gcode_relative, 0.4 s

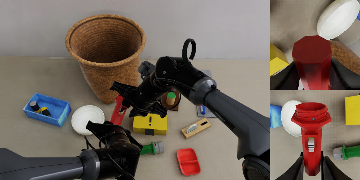R 345 1 183, 12 48 -87, -20 -85 -49, 25. L 317 48 115, 68 23 -69, 18 87 47, 34. Camera -15 -27 723, 63 1 -78, 2 -100 0

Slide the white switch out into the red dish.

T1 G91 G1 X-0.6 Y0.2 Z-0.3 A0.0 B0.0 C0.0 S23.7
T2 G91 G1 X0.2 Y0.4 Z-0.2 A0.3 B0.1 C-0.4 S0.0
